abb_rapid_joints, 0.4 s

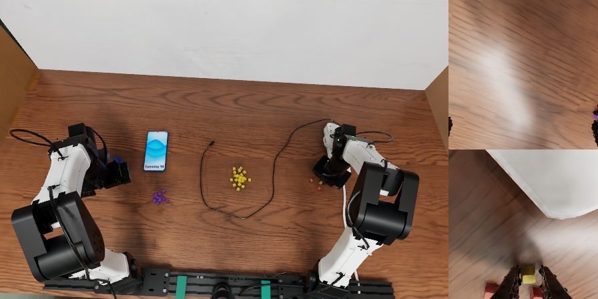R joints -12 113 70 -47 0 27, 336 -324 14, -1 -2 -100, -63 -78 2, 12. L joints 23 93 62 -60 1 0, 250 355 87, -1 -1 -100, 39 -92 0, 95. Camera -13 16 884, 46 0 -89, 5 -100 2
T_ROB_R: MoveAbsJ [-12.0,112.9,69.9,-47.1,0.2,26.7], vmax, fine, tool0;
T_ROB_R: g_MoveTo 12.4;
T_ROB_L: MoveAbsJ [22.8,92.9,61.7,-59.7,1.0,0.2], vmax, fine, tool0;
T_ROB_L: g_MoveTo 94.6;

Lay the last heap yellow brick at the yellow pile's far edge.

T_ROB_R: MoveAbsJ [-11.9,112.2,69.9,-47.1,0.1,26.8], vmax, fine, tool0;
T_ROB_R: g_MoveTo 0.6;
T_ROB_L: g_MoveTo 94.7;
